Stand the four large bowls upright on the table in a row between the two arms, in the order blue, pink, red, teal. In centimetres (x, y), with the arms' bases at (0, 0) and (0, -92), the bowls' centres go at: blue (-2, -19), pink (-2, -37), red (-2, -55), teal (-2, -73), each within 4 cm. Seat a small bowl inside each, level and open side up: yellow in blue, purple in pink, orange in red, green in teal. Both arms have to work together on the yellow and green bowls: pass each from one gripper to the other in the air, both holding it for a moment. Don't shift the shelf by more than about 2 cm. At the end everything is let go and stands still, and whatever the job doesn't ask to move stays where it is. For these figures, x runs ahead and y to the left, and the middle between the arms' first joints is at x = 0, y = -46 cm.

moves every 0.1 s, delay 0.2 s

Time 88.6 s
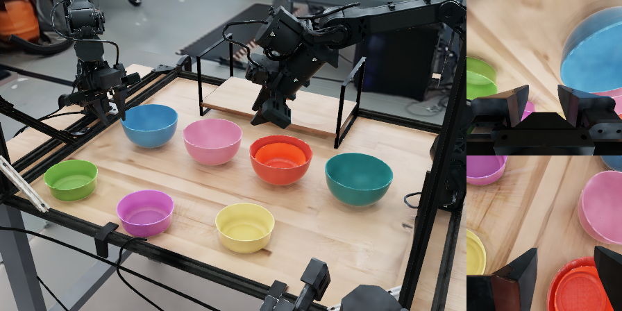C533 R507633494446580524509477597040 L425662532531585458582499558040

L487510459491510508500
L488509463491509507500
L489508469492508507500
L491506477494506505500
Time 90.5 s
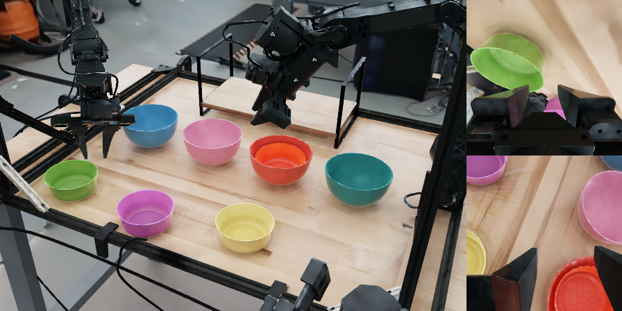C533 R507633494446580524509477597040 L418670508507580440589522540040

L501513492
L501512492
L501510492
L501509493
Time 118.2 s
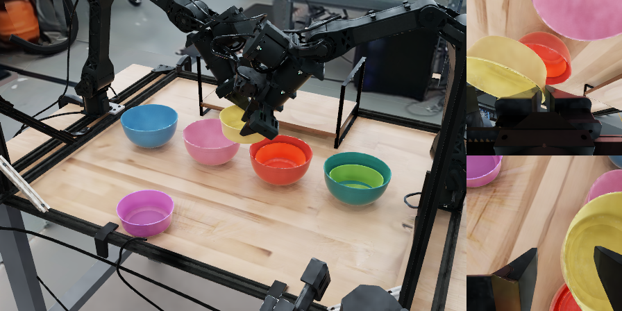C533 R503640495446581524509478597040 L508646522555579474511524596003

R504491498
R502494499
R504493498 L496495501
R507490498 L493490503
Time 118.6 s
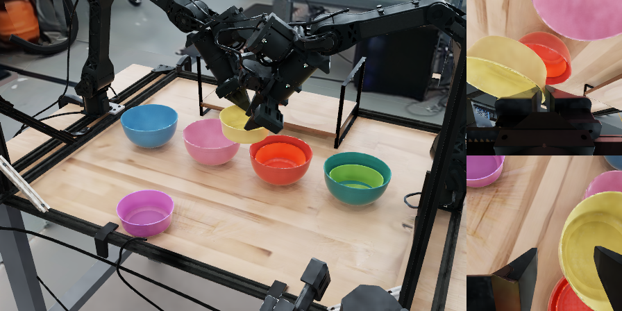C533 R504636495446581524510478597040 L508646522555579474511524596003

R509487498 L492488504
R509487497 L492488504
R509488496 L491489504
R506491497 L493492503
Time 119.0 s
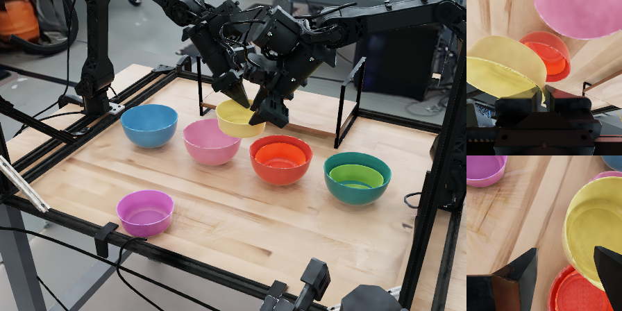C533 R507632494446581524510478597040 L505642523555579473512524596003

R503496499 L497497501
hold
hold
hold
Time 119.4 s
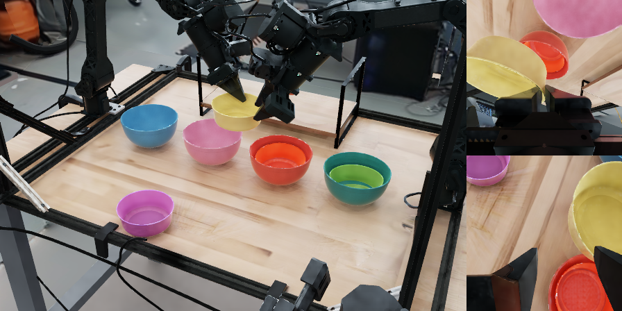C533 R509630493446581524509478597040 L503640524555579473511525596003

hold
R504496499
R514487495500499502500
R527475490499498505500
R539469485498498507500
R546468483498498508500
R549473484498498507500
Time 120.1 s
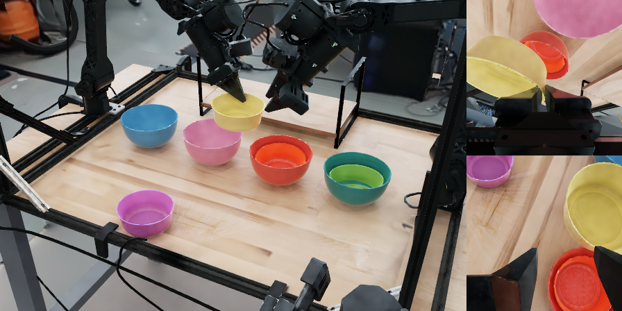C533 R518621490441577522509479597040 L503640524555579473511525596003

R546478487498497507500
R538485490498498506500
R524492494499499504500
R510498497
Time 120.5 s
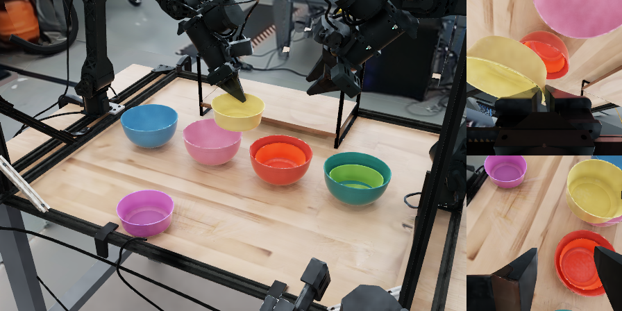C533 R536611485432571518508483598040 L503640524555579473512525596003

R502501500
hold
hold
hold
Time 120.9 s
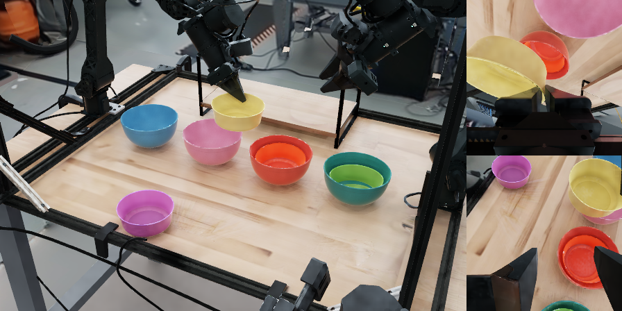C533 R539610484431570518509483598040 L503640524555579473512525596003

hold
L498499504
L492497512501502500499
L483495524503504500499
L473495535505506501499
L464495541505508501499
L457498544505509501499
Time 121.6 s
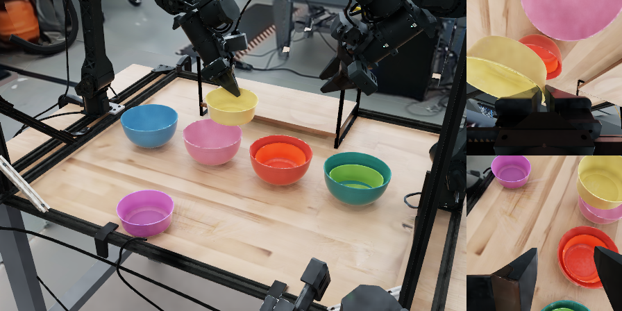C533 R539610484431570518508483598040 L497638532554580473516522596003

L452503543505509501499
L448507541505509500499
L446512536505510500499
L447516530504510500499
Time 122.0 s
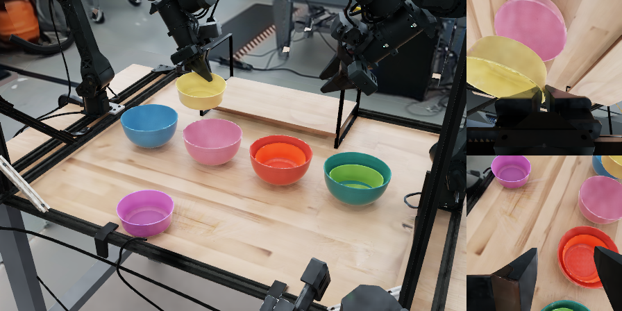C533 R539610484431570518508483598040 L478638549549582472527516595003

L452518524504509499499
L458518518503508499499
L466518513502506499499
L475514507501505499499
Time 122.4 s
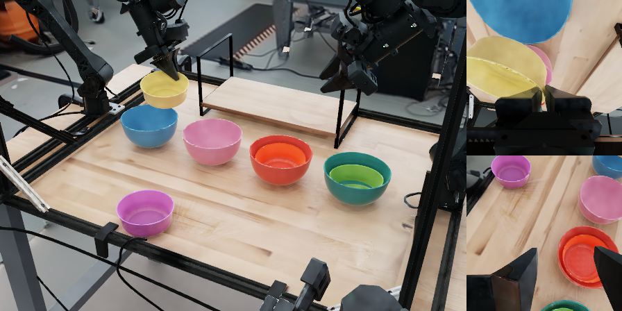C533 R539610484431570518508483598040 L459644559546583470539511591003

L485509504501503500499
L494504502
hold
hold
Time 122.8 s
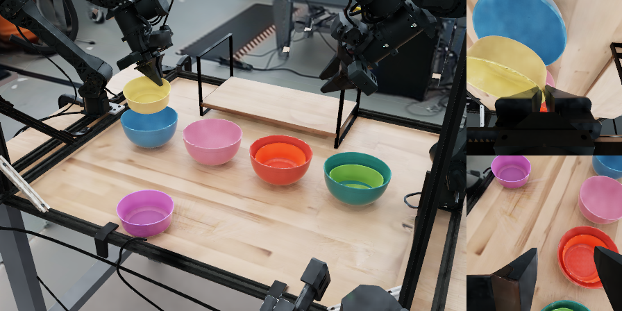C533 R539610484431570518508483598040 L452648561545583468543511590003

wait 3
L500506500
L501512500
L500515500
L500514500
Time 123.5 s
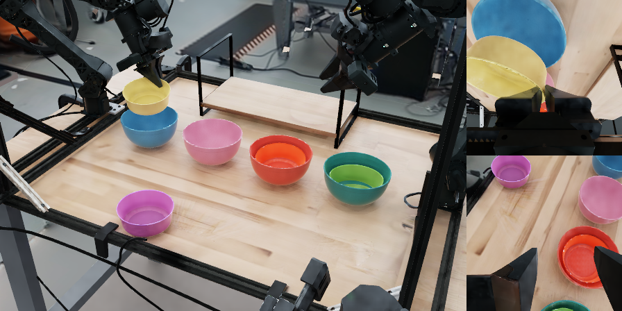C533 R539610484431570518508483598040 L452650561545583468543511589003

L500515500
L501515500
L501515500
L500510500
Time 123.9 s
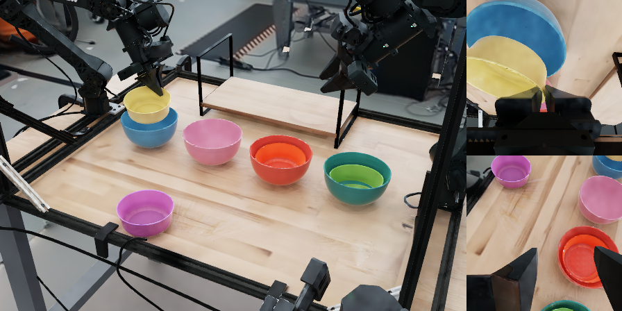C533 R539610484431570518508483598040 L452656561545583468544511589003

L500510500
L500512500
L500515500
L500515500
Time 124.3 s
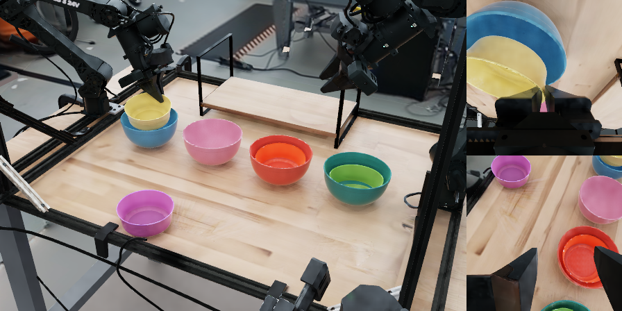C533 R539610484431570518508483598040 L452661561545583468544510589003

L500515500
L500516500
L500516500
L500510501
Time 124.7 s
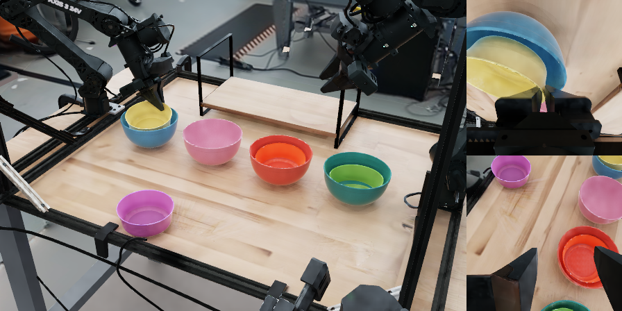C533 R539610484431570518508483598040 L451667561545583468544510589003

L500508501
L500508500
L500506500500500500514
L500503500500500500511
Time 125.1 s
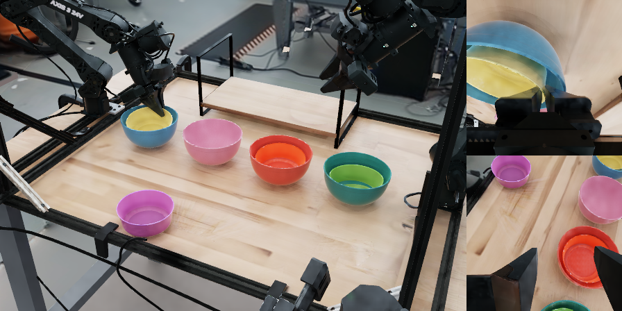C533 R539610484431570518508483598040 L451671561545583468544510589003

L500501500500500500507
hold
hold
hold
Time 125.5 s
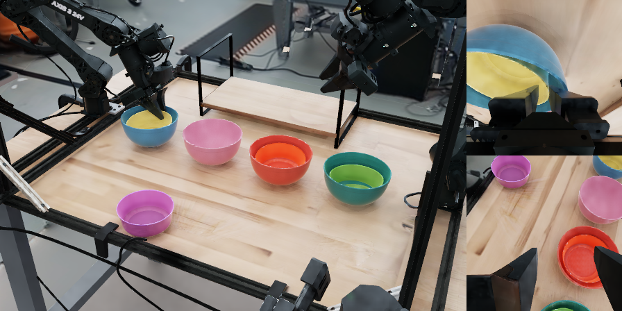C533 R539610484431570518508483598040 L452671561546583468544510589013

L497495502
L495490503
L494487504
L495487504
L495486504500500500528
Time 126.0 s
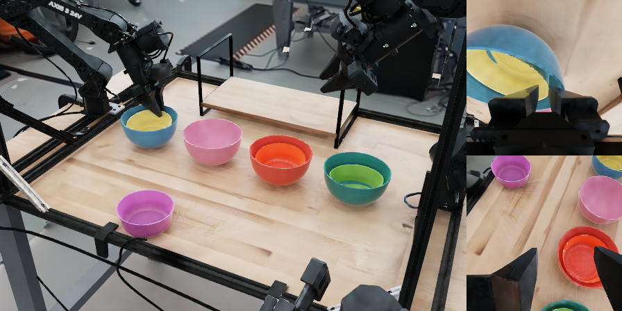C533 R539610484431570518508483598040 L450668562545583468543511589013

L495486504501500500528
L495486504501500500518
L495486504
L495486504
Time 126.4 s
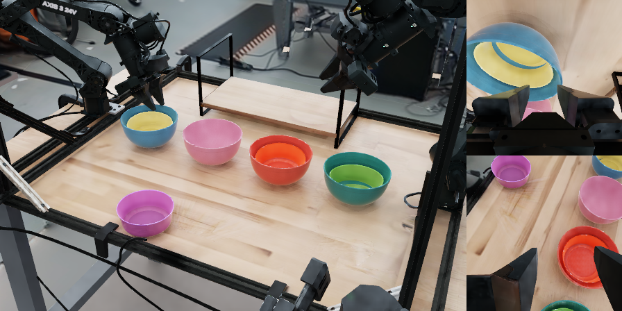C533 R539610484431570518509483598040 L448663564545584469543510590040

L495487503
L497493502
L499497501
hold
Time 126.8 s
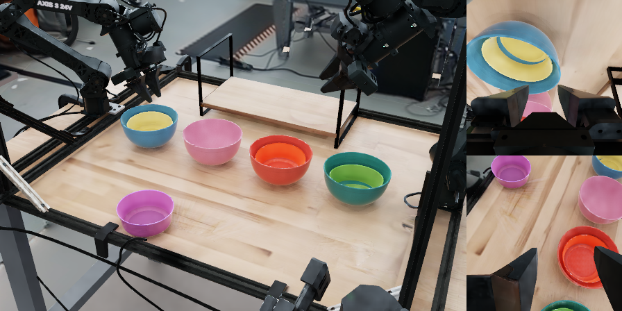C533 R539610484431570518508483598040 L446659565545584468543510589040

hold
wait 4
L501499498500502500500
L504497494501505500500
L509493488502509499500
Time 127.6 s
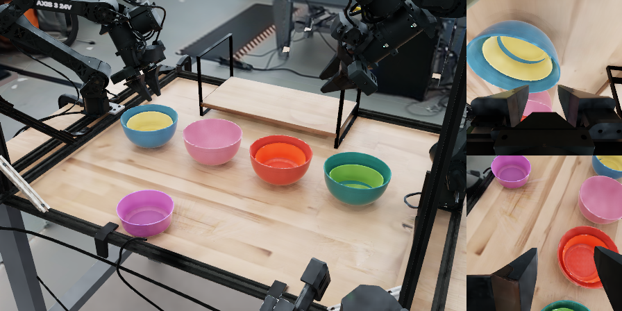C533 R539610484431570518508483598040 L446658565545583468544510589040

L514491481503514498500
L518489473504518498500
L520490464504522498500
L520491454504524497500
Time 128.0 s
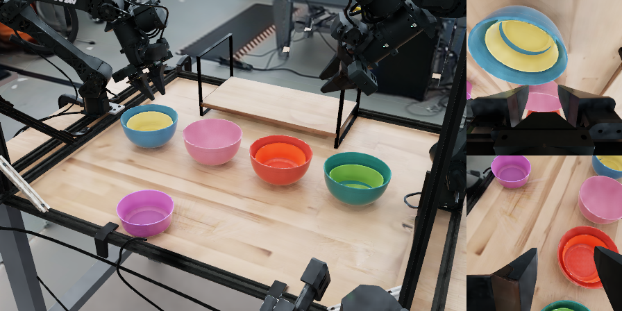C533 R539610484431570518508483598040 L451655558541583463560505580040

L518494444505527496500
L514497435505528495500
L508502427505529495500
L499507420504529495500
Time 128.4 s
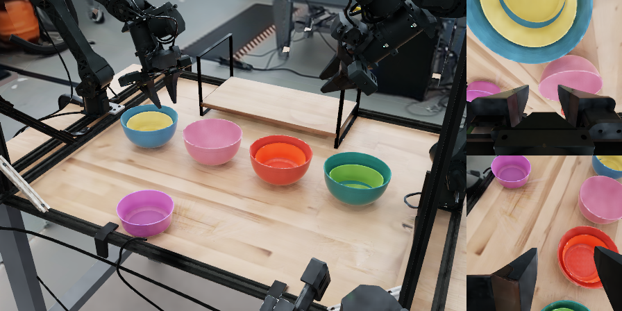C533 R539610484431570518508483598040 L458653537529585456585498553040

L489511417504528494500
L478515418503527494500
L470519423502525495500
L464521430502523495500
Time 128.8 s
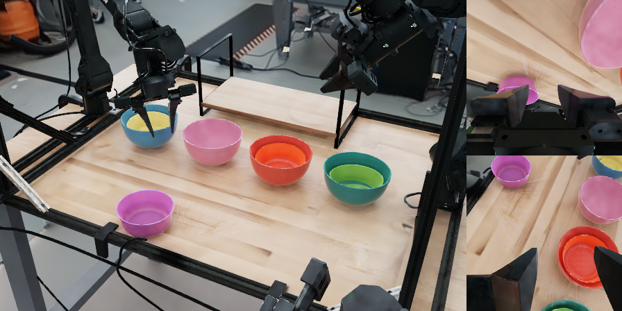C533 R539610484431570518508483598040 L455657505517586452598489515040

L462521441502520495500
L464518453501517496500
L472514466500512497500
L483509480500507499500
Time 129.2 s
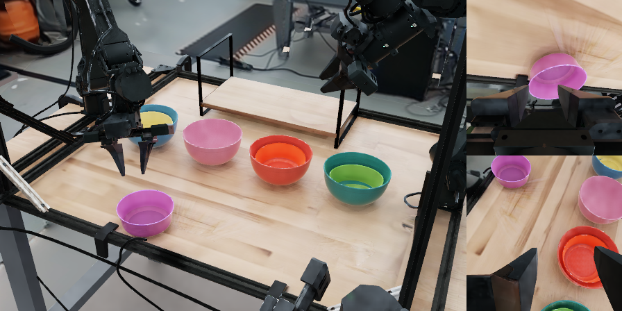C533 R539610484431570518508483598040 L440666481507586450598483486040

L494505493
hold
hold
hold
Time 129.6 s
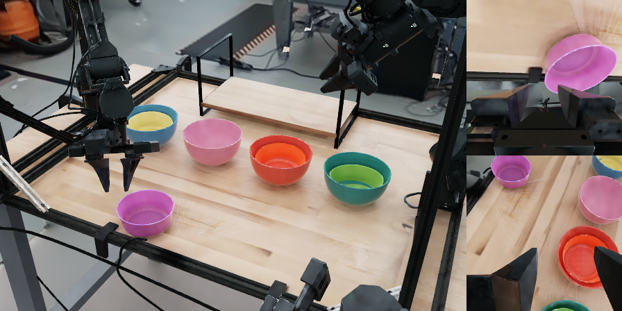C533 R539610484431570518508483598040 L436668476505586449596482480040

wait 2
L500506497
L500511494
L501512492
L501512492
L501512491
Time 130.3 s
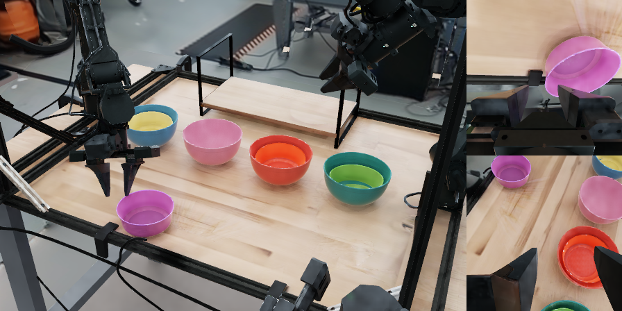C533 R539610484431570518508483598040 L436671474505586450596483479040

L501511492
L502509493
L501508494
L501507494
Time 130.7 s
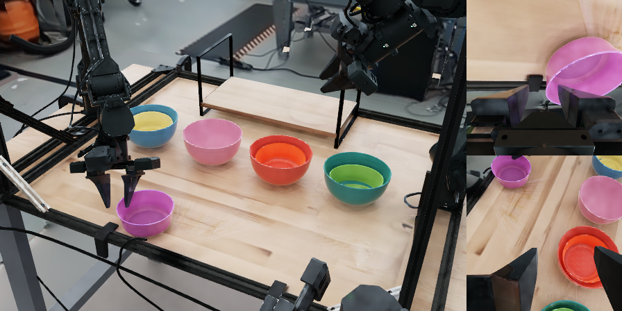C533 R539610484431570518509483598040 L437676472505586450596483479040

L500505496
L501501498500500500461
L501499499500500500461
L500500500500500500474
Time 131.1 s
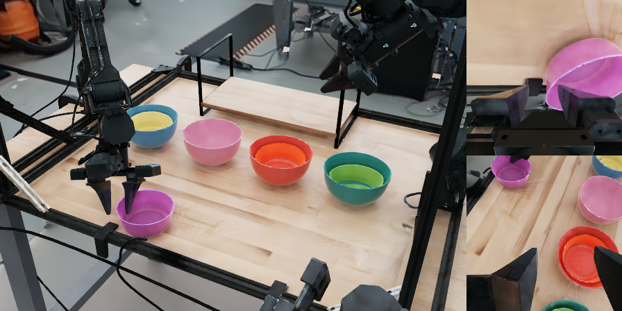C533 R539610484431570518509483598040 L437678470505586450596482479027

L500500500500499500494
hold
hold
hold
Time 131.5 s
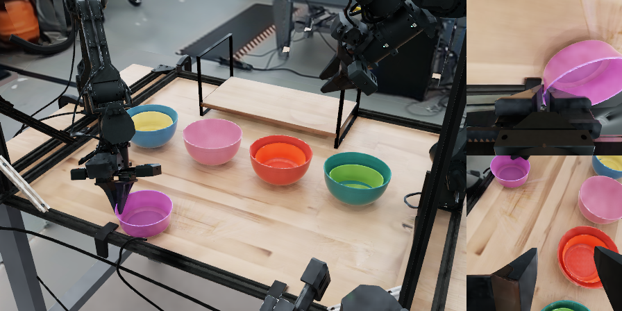C533 R539610484431570518509483598040 L437678470506586450596482480003

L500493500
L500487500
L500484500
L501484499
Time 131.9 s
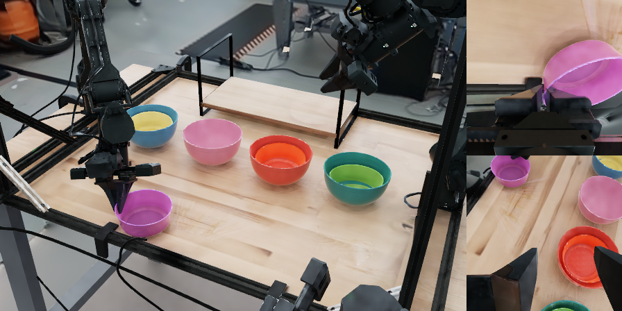C533 R539610484431570518509483598040 L437676471505587451596483480003

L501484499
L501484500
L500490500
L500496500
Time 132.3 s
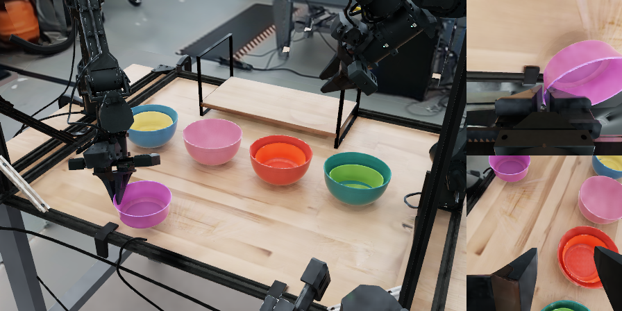C533 R539610484431570518509483598040 L437671470505587450596483480003

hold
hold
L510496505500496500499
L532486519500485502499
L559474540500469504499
